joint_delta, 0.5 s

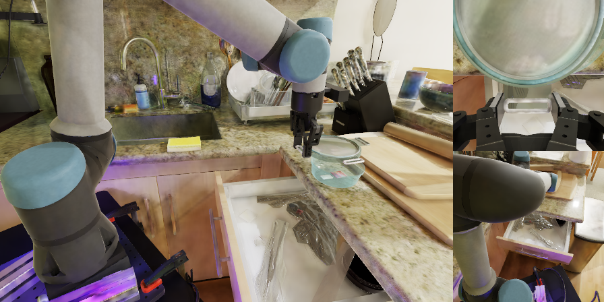R joints -215 -78 107 -124 -91 1, 523 -206 242, 5 -5 -100, -58 -81 1, 47. Camera -7 -453 513, 62 63 -46, 71 -70 0

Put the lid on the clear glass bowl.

R465499556407502465460
